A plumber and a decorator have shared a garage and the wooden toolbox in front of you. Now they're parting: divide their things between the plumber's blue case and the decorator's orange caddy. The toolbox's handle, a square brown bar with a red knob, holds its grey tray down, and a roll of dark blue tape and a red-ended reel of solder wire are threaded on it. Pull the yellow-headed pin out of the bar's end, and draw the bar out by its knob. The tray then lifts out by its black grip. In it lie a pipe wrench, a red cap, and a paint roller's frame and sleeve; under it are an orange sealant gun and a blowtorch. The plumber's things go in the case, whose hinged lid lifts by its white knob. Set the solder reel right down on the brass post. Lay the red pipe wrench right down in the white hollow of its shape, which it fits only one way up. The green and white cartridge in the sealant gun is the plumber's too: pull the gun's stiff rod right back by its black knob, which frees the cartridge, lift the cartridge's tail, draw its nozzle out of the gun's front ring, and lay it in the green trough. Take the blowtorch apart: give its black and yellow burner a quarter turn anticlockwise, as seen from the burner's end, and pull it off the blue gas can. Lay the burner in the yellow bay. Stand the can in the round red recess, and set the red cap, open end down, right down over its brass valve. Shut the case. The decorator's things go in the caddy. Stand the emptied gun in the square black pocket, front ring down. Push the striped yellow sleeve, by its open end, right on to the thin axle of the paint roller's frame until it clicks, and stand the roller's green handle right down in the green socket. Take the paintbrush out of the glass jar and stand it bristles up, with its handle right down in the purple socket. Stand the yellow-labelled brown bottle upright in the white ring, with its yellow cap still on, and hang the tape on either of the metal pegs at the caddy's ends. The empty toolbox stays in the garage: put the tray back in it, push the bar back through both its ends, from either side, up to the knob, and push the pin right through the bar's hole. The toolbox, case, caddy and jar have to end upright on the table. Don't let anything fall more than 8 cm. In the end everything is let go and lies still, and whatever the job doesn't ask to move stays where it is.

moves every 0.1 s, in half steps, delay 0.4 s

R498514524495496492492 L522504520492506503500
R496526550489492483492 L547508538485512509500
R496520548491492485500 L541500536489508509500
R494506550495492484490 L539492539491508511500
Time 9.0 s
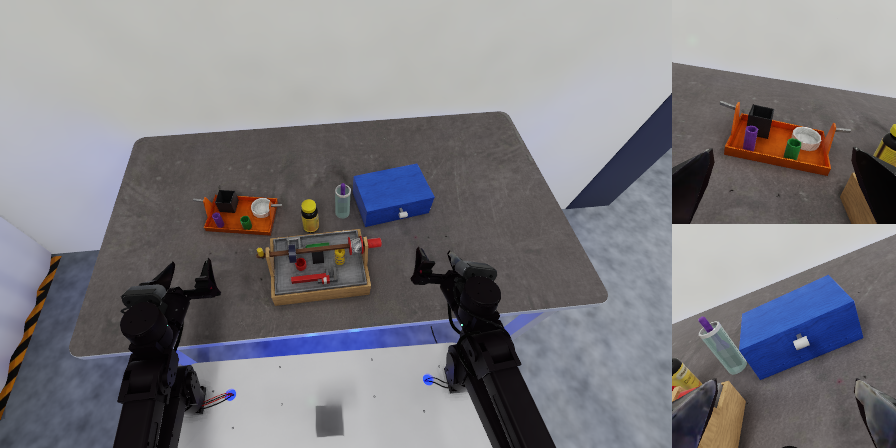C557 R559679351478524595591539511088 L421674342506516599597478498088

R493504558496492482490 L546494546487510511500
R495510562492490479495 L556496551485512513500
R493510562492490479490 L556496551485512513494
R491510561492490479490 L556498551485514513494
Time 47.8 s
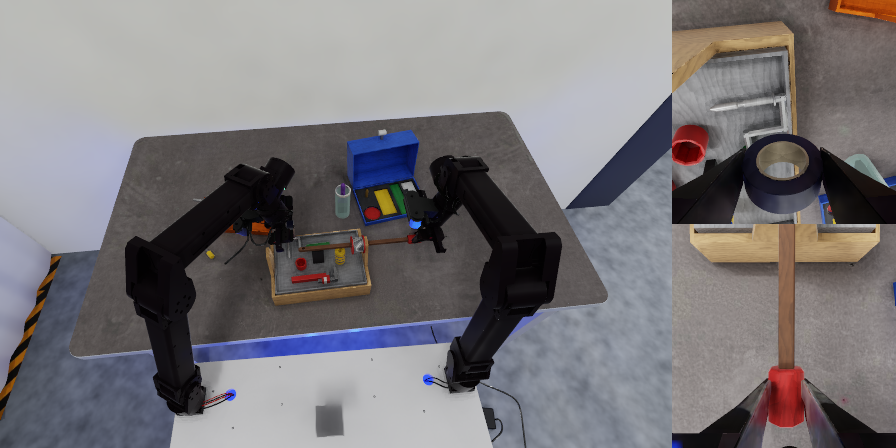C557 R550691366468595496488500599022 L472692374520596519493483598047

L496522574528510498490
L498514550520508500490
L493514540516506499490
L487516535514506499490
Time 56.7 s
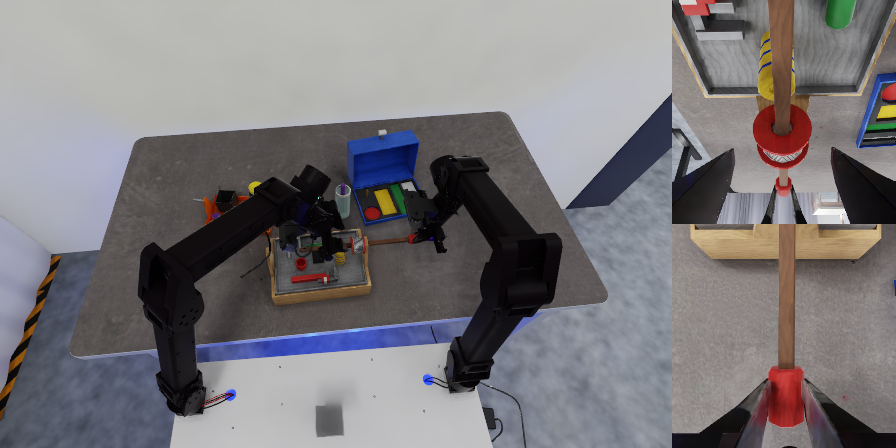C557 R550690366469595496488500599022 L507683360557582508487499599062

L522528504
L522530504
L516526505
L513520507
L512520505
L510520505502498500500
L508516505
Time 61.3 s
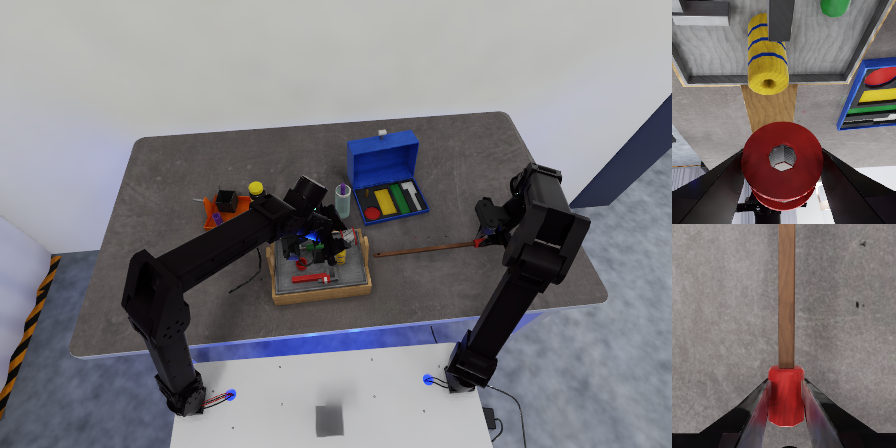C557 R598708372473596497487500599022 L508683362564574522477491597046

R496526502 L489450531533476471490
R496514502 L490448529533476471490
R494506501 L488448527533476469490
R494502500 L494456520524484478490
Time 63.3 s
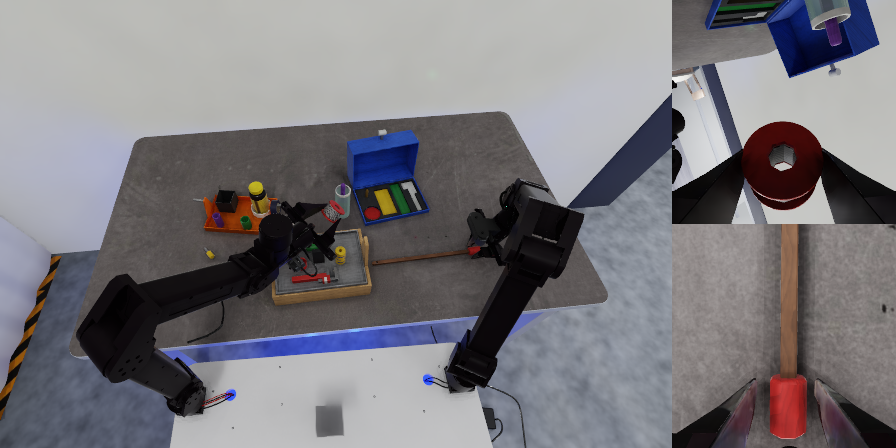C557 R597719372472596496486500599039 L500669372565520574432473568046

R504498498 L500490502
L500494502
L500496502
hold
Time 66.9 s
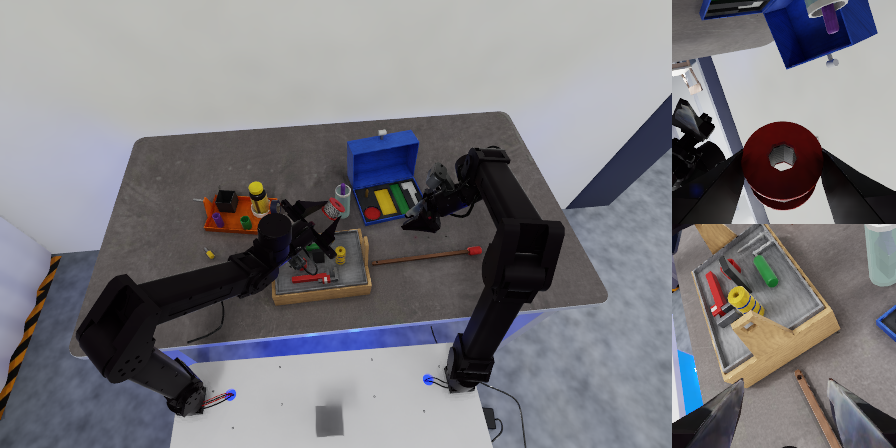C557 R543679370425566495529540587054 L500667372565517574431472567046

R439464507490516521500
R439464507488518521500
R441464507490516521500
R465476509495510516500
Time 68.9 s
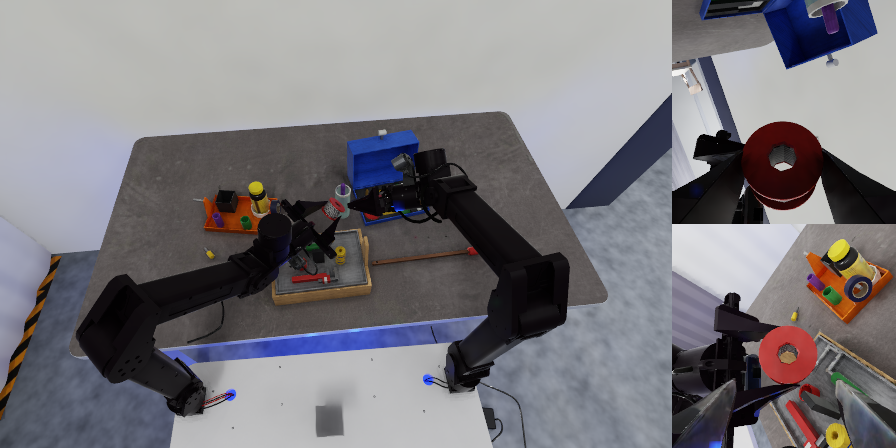C557 R511661370407536509534571561064 L500667372565517574431472567046

hold
hold
hold
hold
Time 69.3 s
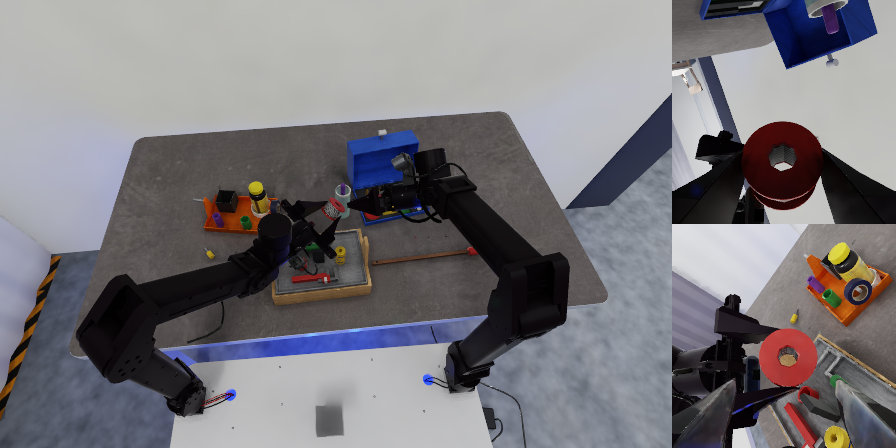C557 R511661371407536509533570563064 L500667372565517574431472567046

R482508503
R468514503
R469514505
R475510508
R477508508
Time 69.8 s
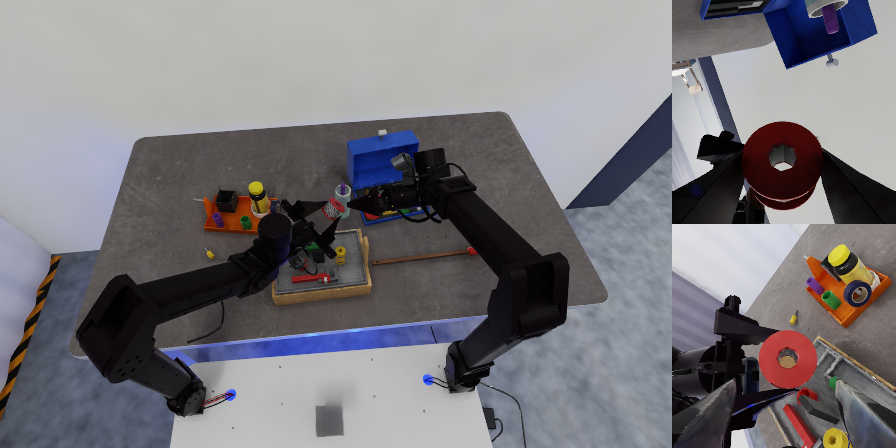C557 R511661371407536510534570563064 L500667372565517574431472567046

R480510504
R484508505
R486508505
R488508505
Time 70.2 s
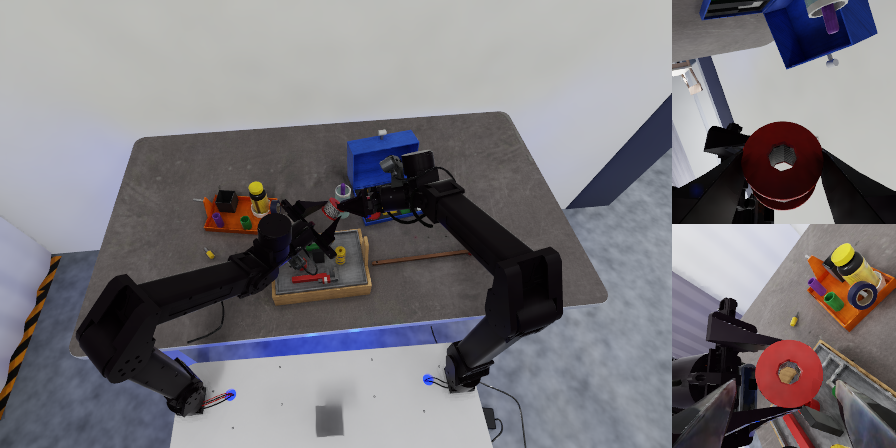C557 R505663371407536509533570564064 L500667372565517574431472567046

R488508505
R488506503
R492504503500500500460
R498502502498500500460
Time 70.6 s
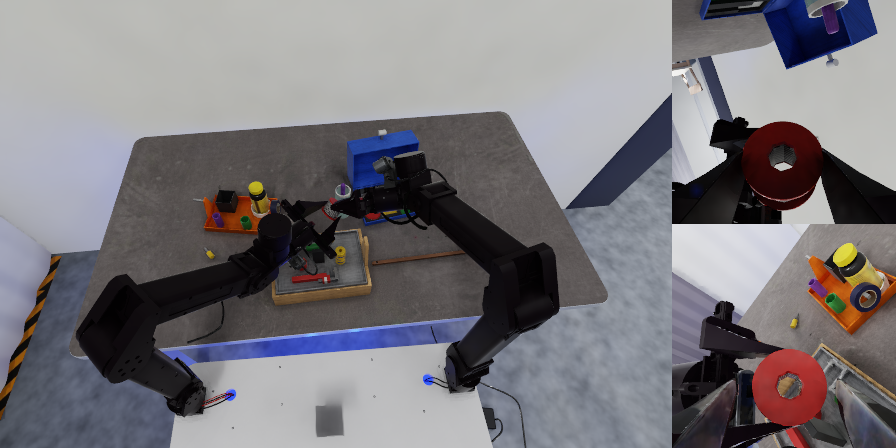C557 R502665372407536509533570564064 L500667372565517574431472567046

R500502502498500500460
R500500500498500502460
R500500500498500502460
R498500500500500502460
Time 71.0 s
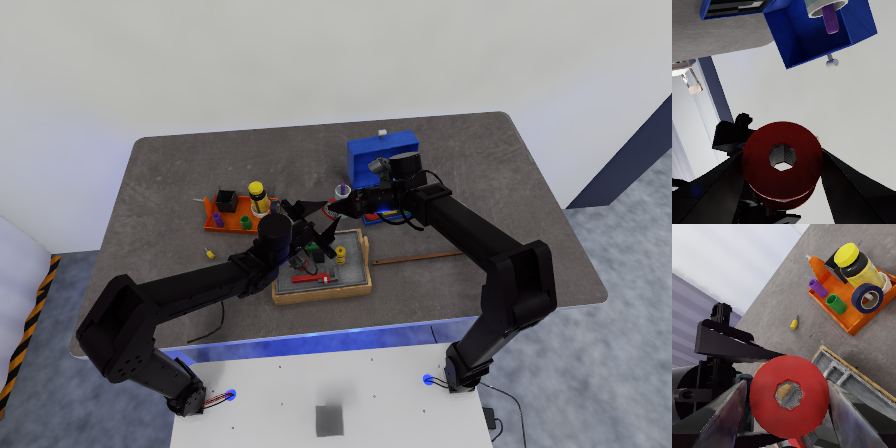C557 R500665372407536509533570564051 L500667372565517574431472567046

hold
hold
hold
hold
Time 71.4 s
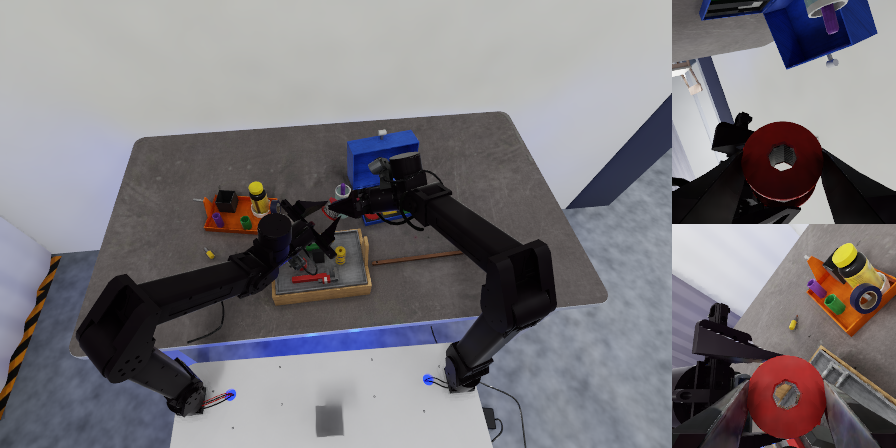C557 R500666372407536510534570563046 L500667373565517574431472567046

L500498498498500498516
L500498498500500498516
L500498498500500500514
hold
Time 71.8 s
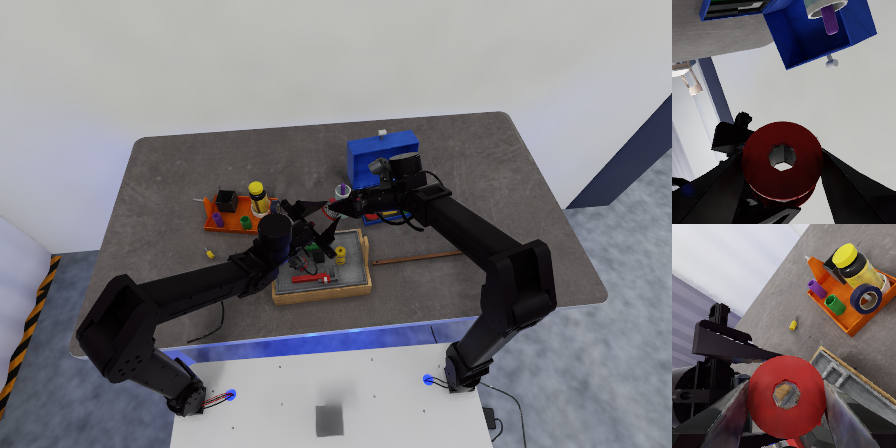C557 R500666372407536510533570563046 L500667373565518574431472567046

L500506498
L500506500
hold
R524490498 L489500487
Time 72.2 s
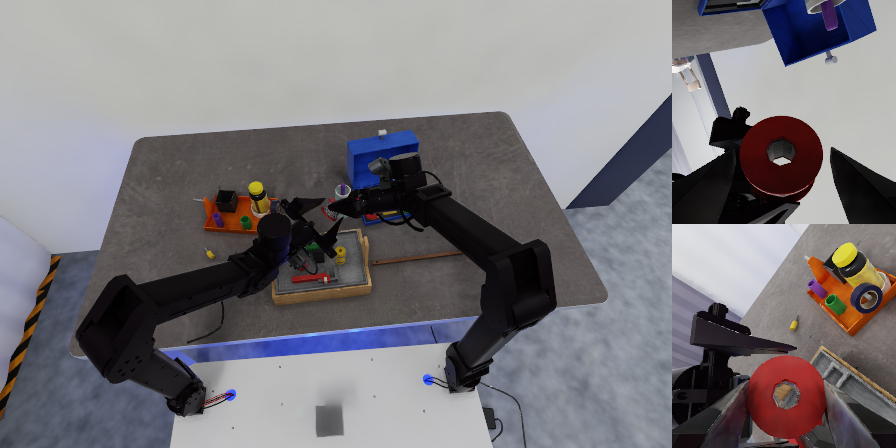C557 R500666372407535510533570563046 L500667373565516574431472567061

R547482494 L478498476
R541484495 L467494463
R516490497 L461494461
R513516515503498492490 L470510475491504511500
R525538536507500485490 L483530491482510521500
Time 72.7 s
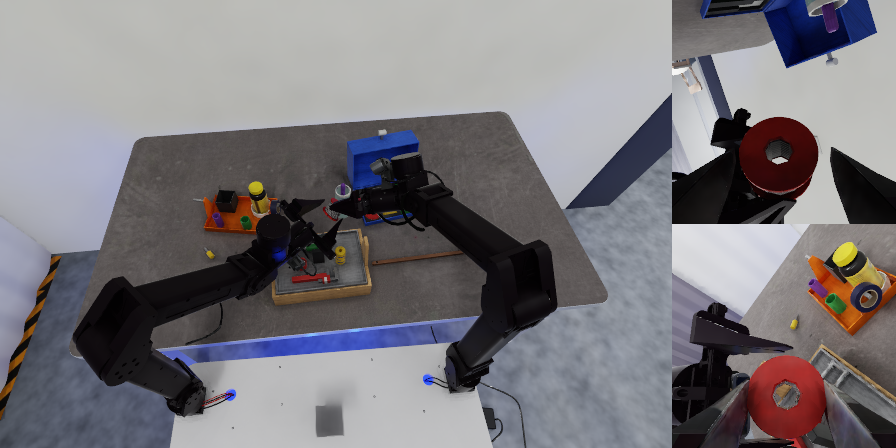C557 R502665372407535510533570563046 L499666371565517574431472567061

R525538532505502486490 L494534496482512519500
R527540534507504483490 L496528498485512517494
R530540545512504481490 L494524500486510519494
R538550553512506477490 L492528501484512521500
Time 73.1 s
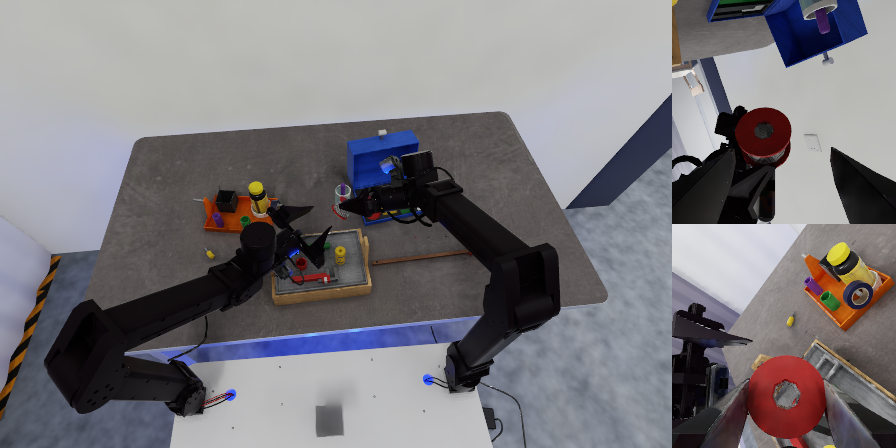C557 R506666373408537509534569564046 L493666365565521573433472568061

R527536534507504483490 L496524500487508515500
R525530536510504481490 L494526500487508517495
R528532548514504477490 L490528503484510519495
R534538553512506475490 L488528505482510521500
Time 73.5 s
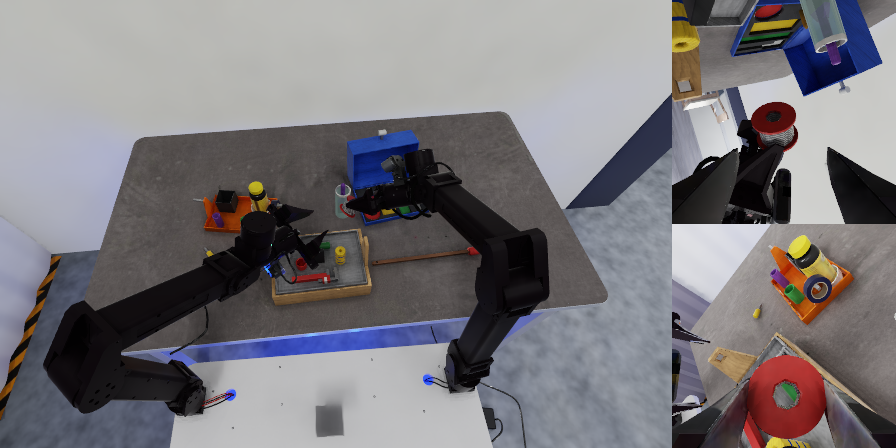C557 R511674381412546513542562566046 L492670365566535566440471575056

R534538555512508471490 L486534505480512522500
R531536561515508467490 L484536505478514526500
R524526548512506475490 L486530501482512521500
R522530548512506475490 L484532499482512521493
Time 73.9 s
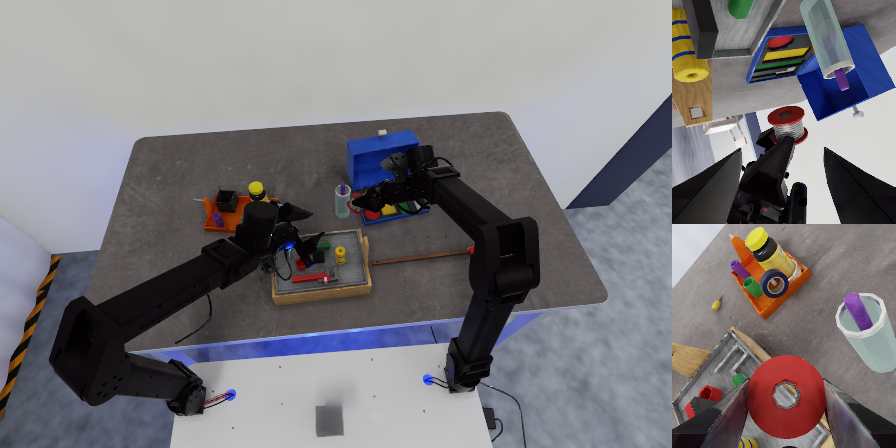C557 R515680387418554517549553569046 L491673366565546560446472579052

R521532558514506471490 L482534503480512524493
R518526550512506475490 L484530503482510521500
R516530549512506475490 L486530499482510521495
R513536559514506473490 L486532499480512522495
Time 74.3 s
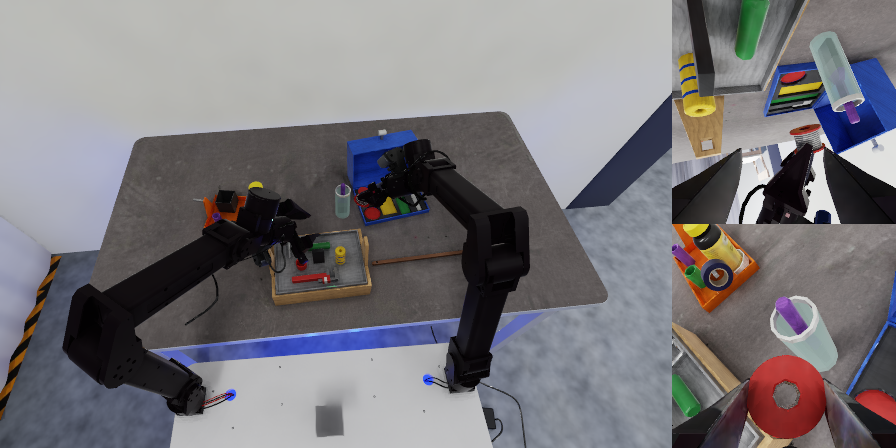C557 R520687398429566526560537571046 L488679368561562549457475587051

R513538557512506475490 L484530501482510521500
R511538555512506477490 L484530497482508519500
R510534553512504479490 L486526497482508519500
R508534549512504479490 L488524495485508517500
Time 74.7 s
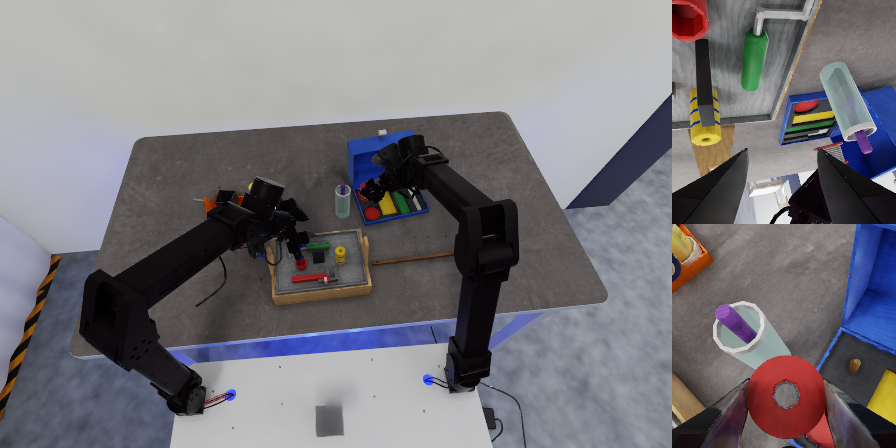C557 R523692407441574534567521572046 L486683369555574538465479591043

R509530541509504483490 L486522495487506515500
R507520531507504487490 L488518497491504511500
R506508519505504492490 L486524497487506517493
R503502510 L486528495482508521493
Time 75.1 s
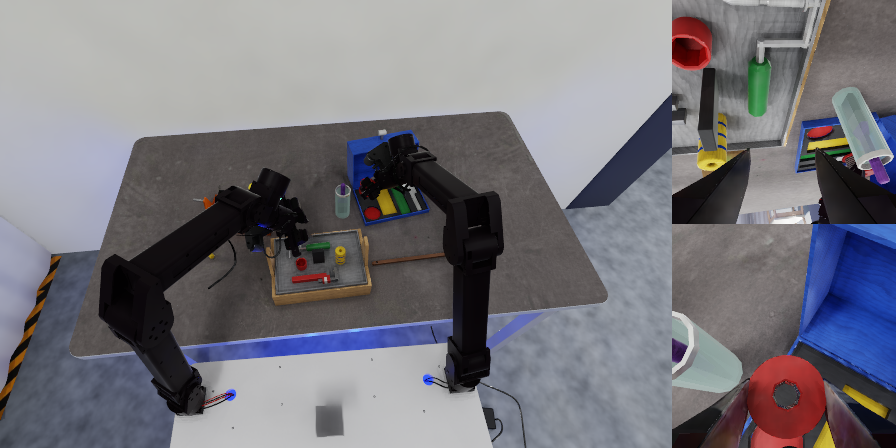C557 R524700417452578540570506571046 L484686369548583528473484595042

R503500506 L485530491482508523500
R504500504 L487522489487506515500
R504500504 L491518489489506515500
R504500504 L493520491489506515500
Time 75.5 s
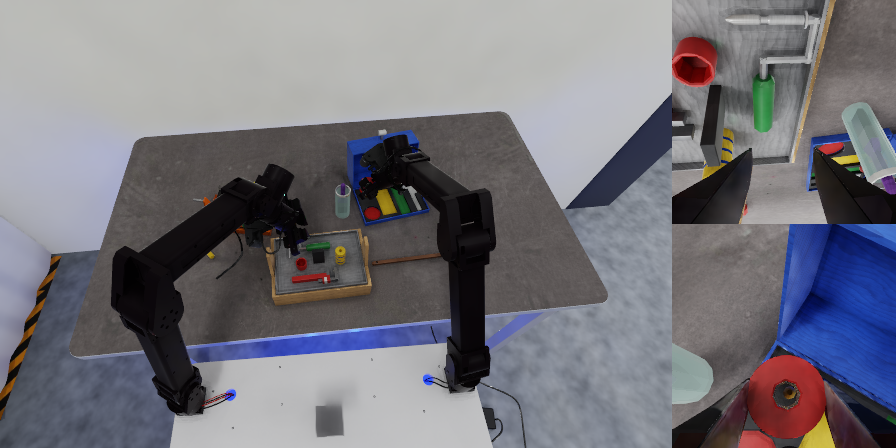C557 R524704421458580543571500571046 L483688369544587522477488597039

R504500504 L493524487487508517500
R502502500 L491526485484508519500
L491520489489506515500
L491514491491502509500
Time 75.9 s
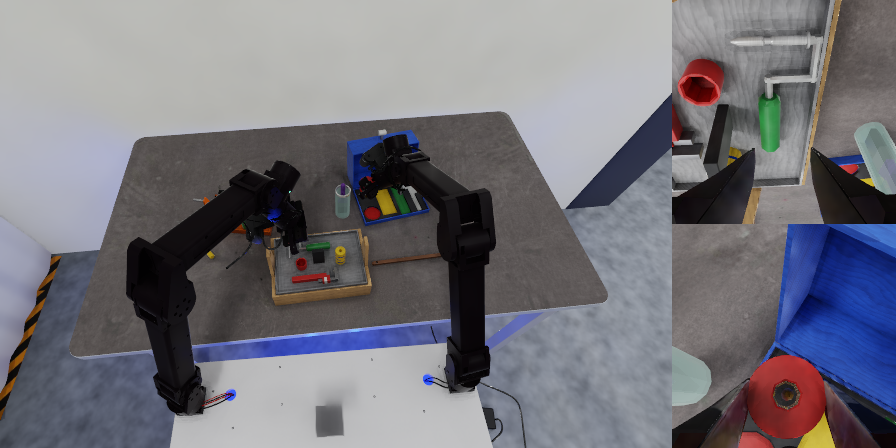C557 R524703421458580544571499570046 L482691369536593513483493598036

L493508493496500506500
L494506496
L494508496
L494508496
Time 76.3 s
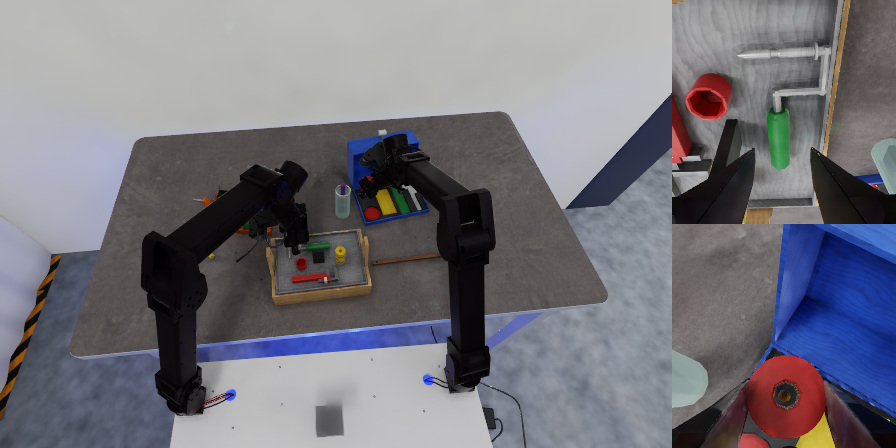C557 R525703422459580544571498570046 L482694368529596505488498599036

L494506496
L496504498
L498502498
hold
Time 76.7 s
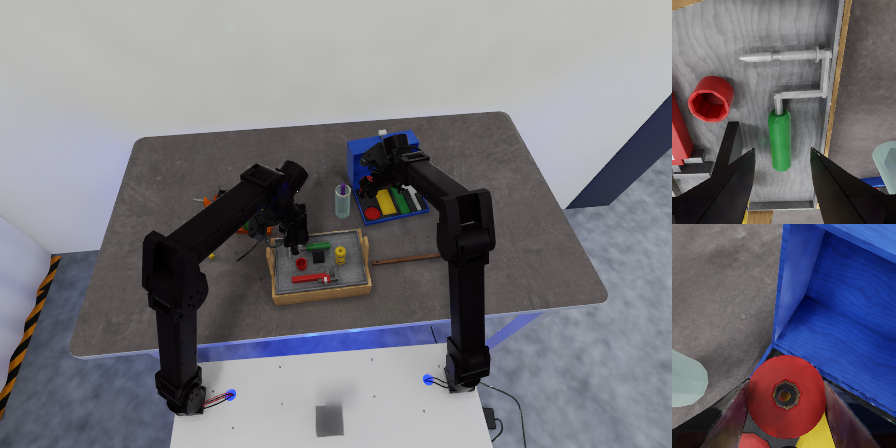C557 R525703422459580544571498570046 L481694368528596505488499599036

hold
hold
R500510500 L504522500
R500518500 L510540501
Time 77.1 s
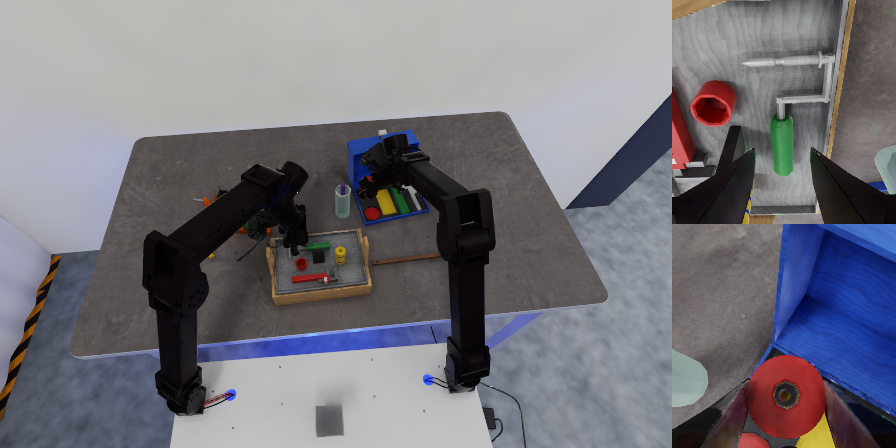C557 R525703422459580544571498570046 L481695367527596504488499599036

R500514502 L510532503
R500516504 L510524505500498498500
R500518504 L510522505
R500520504 L510526503
R500520504 L510520503
R500518504 L508512505
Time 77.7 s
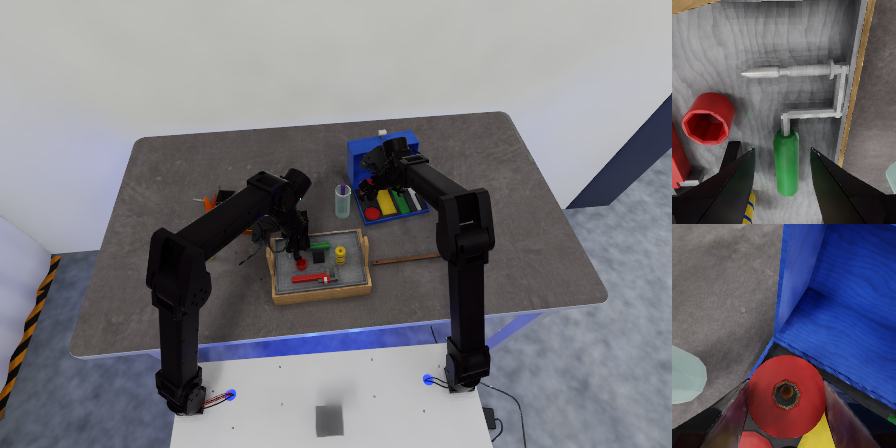C557 R525706421459580544571498570046 L482701367526596503488500599036

R500516504 L506510502
R500514504 L506508500
R500514504 L506506500
R500516504 L506502500
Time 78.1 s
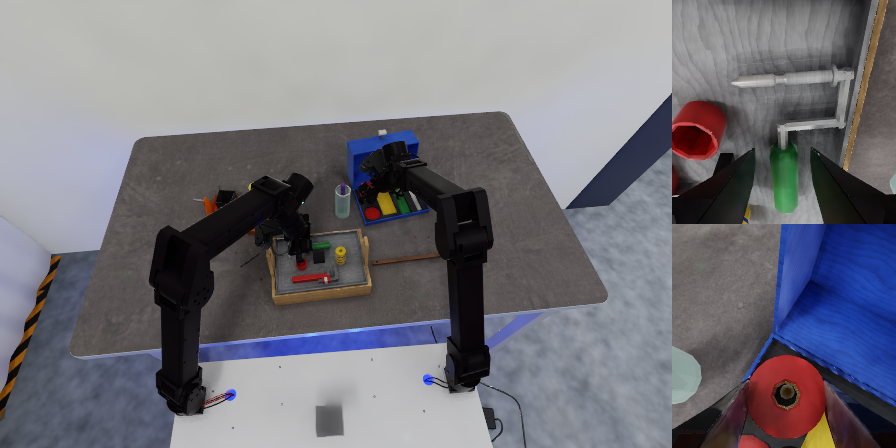C557 R525710421459580544571498570046 L483705367526596503488500599035

R500512502 L506500500
R500504502 L506500500500500498465
R500504502 L506500500500500498465
R500504500 L504500500500500498479
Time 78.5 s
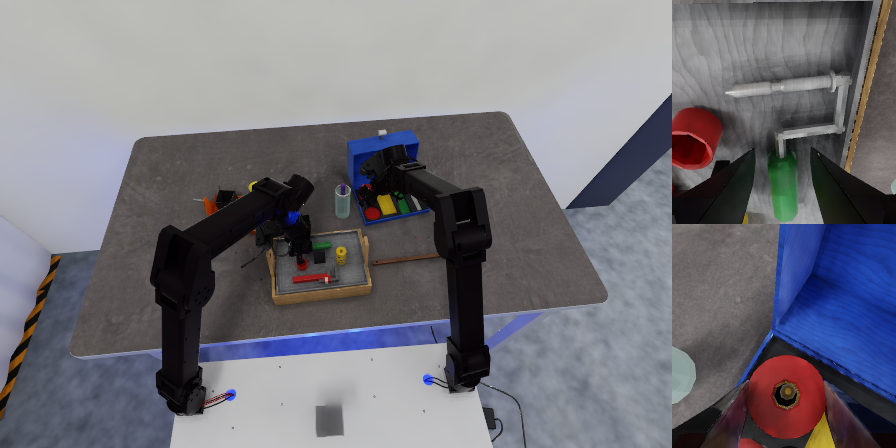C557 R525713421459580544571498570046 L483706367526596503487500599035

R500504500 L502500500500498498482
R500504500 L500500500500498500482
L500500500500500500482
hold
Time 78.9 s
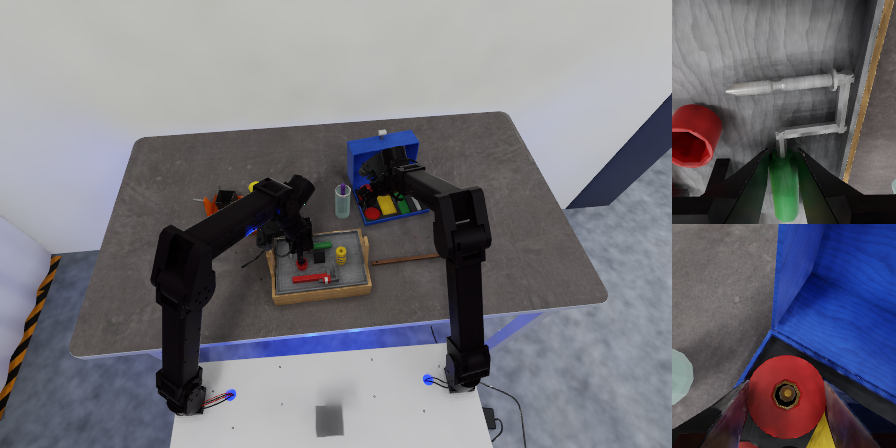C557 R525713422459580544571498570046 L484706367527596503487500599019

hold
hold
hold
hold
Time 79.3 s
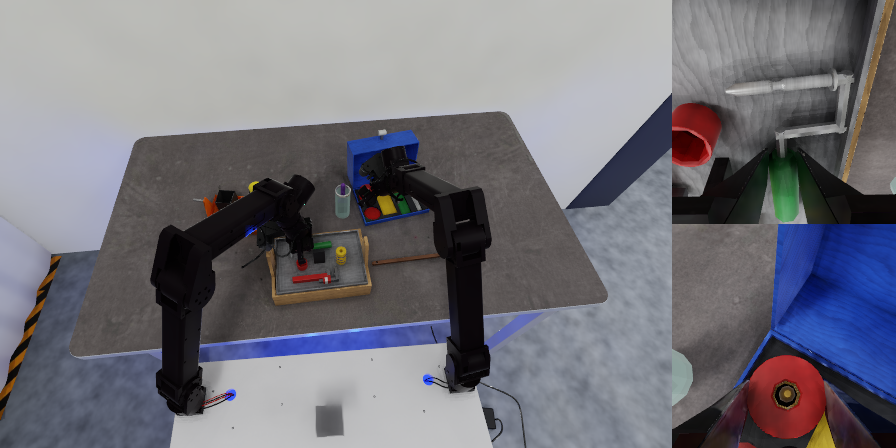C557 R525713422459580544571498570046 L484706367527596504487500599019

R500502500500498500514 L498470498
R502502500500498500512 L498440498
R502502500500500500510 L469454485503508510490
R500494500 L442486469506516519490
R500492502 L440508471506514521490
R508472495 L440518479510516521490
R515454485 L437524483514518521490
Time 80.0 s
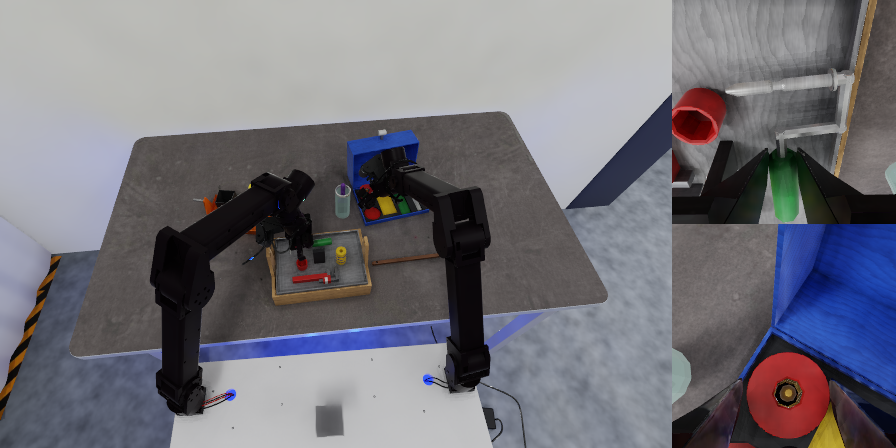C557 R525714422459580544571498570056 L483701367527596504488500599019

R519448484 L437524485514518521490
R516448473498504502500 L423526484514520529490
R515448463494508503500 L405532478515522537490
R511456469494510503500 L413530479509518535490
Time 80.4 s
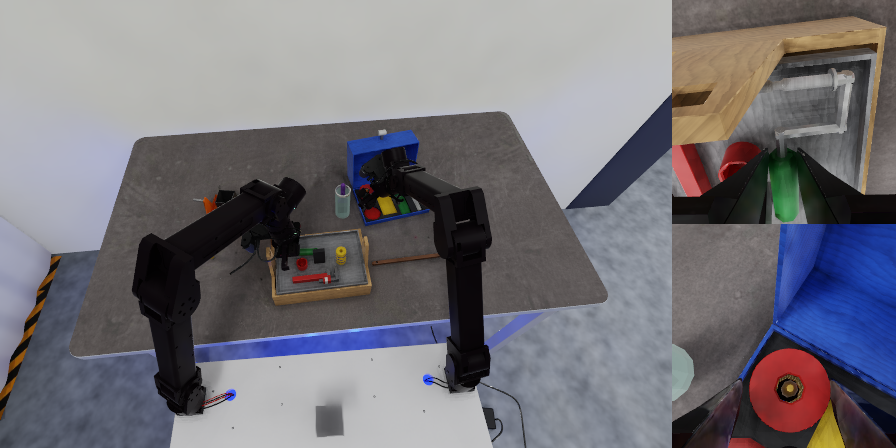C557 R525714421459580544571498570056 L475702362518598504497497600019

R498478470491522507500 L402534476508520543490
R489498465487532509500 L390540471512522549490
R479498460485540511500 L374540466513526557490
R477488462489542511500 L370538465513526559490
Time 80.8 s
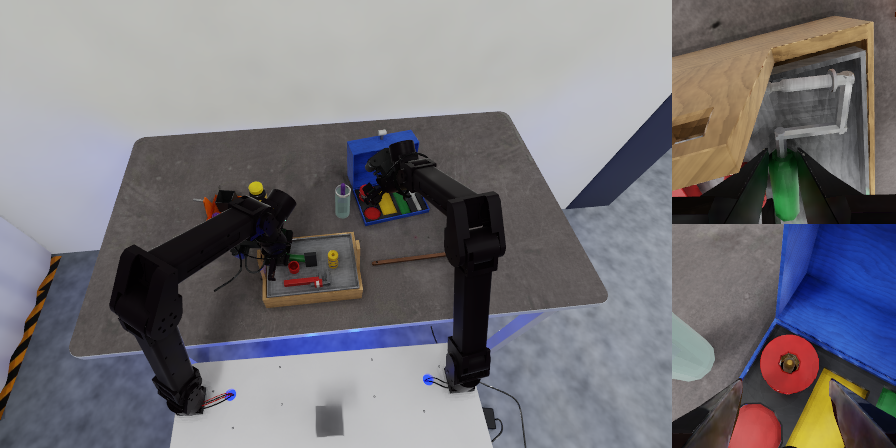C557 R528702416459580545573499568056 L468704359515598515511483598019

R479482462489544511495 L374536468513526559490
R481480460489544509495 L376534466511526559490
R482476456487546509495 L383530464509524561490
R482476452487546509500 L387528463509524561490
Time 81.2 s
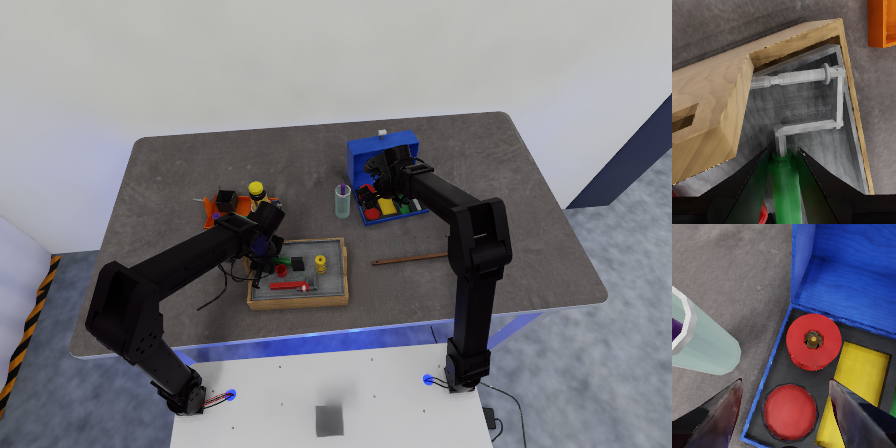C557 R526701409464582545584507553056 L459705359508595530526469591020

R482474448487546509500 L397522463509522557490
R482474448487546507500 L406518466508524553490
R482472446487546507500 L418510469508524551490
R484470447489546507500 L426506472510524549490
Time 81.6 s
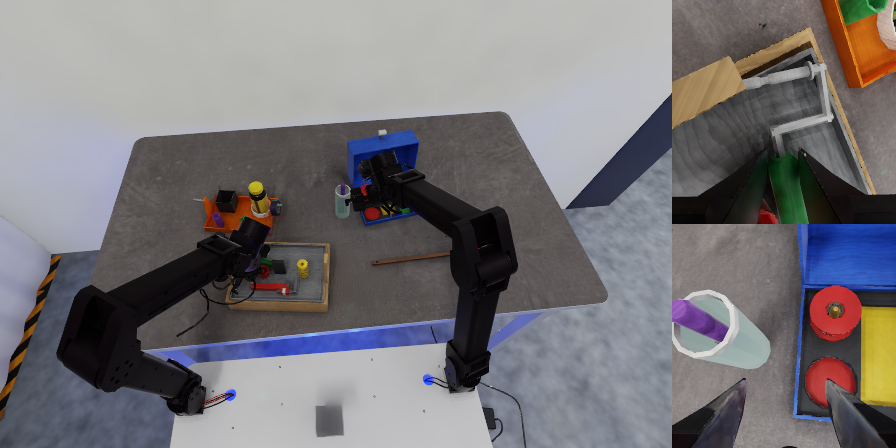C557 R521697401472583548594515529051 L448705359497588548546459579021

R484466449489546507495 L435500481514524549490
R484464449489548507495 L437494487516522553490
R484466447490548505495 L454486494518522544490
R484468447490548505500 L470476502521524534490
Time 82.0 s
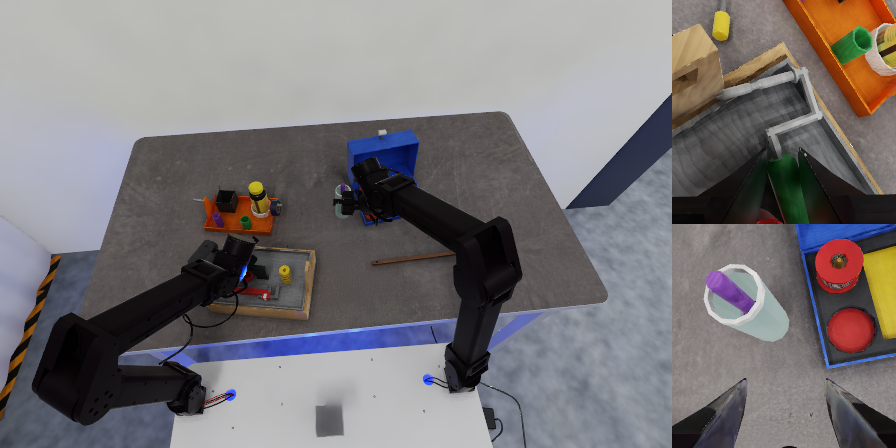C557 R517693390481586547598520503050 L438704357489578562563458565021

R484470447490546505500 L481468510526524530490
R484472447490546505500 L487460517530524531490
R484478447488546505500 L490454519534522529490
R484482449488548505500 L492448521536520529490
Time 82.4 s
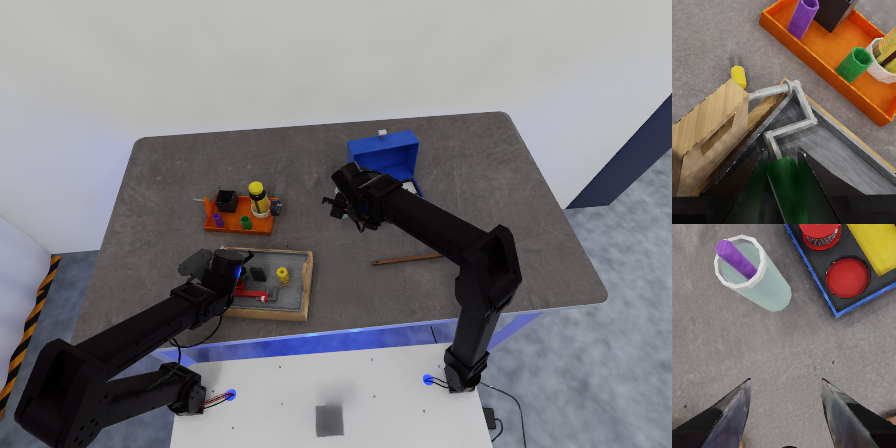C557 R512688381488589545595524479045 L430704355481568571579469552020

R486486449488546503495 L496444524536520529490
R486488449486546503495 L502440524536520527490
R486494451486546503495 L508440525536520527490
R484498453486544505500 L514440523536520525490
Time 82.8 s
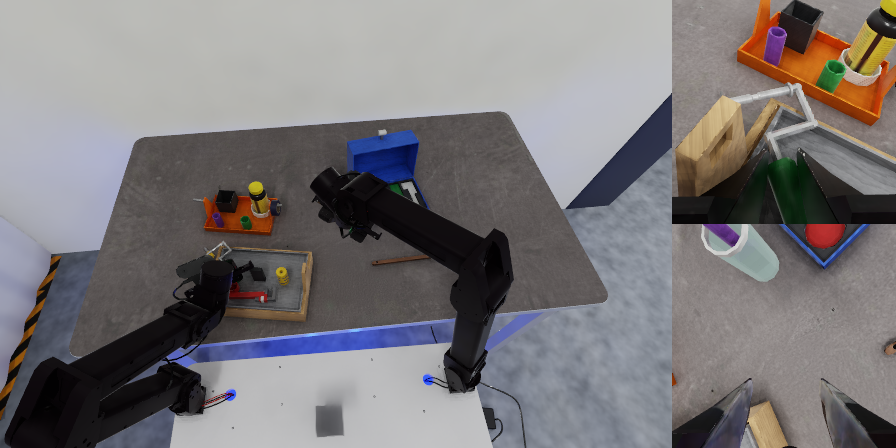C557 R506682370495592539583525450044 L429700356484553583593479531019

R480506452484544505500 L520444520534522527490
R480508454482544504500 L525444518534522527490
R480518456480542504500 L529444516534524527490
R479522458480542504500 L533444517534524527490
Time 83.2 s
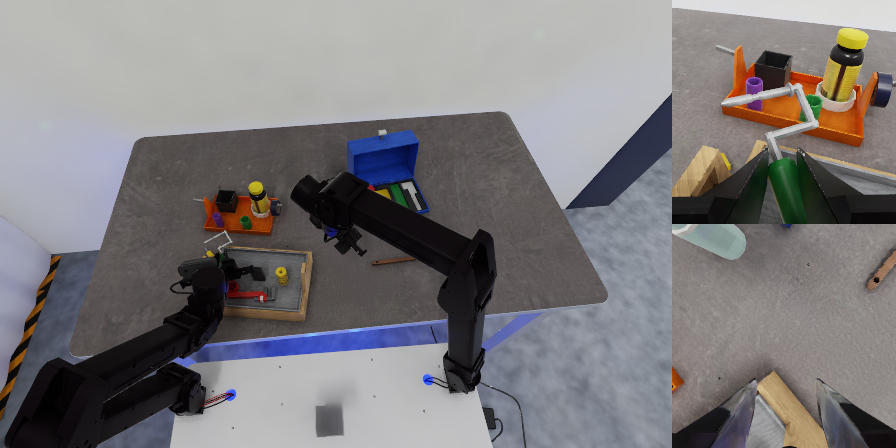C557 R501680360501595531566523428038 L430693359489535593599492515019

R479528464480538504495 L535446515532522527490
R482530470482532503495 L531452513528518522490
R488526477484526501500 L525458508525514518490
R492522481488522501500 L514468503517508509490
